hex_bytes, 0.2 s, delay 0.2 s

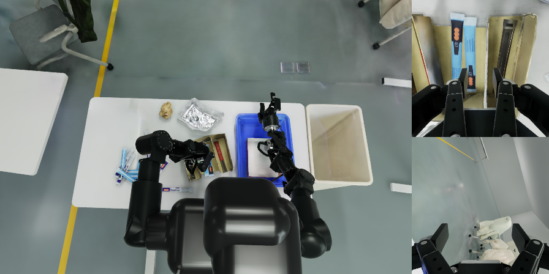R 295 1142 551, -2 14 99, 35 -92 14, 87. L -25 1242 263, 0 100 6, -96 1 -27, 36. Camera 1351, 0 95 30, 100 0 0

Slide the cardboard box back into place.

8008008008008008000008148018A67FC807800A3D
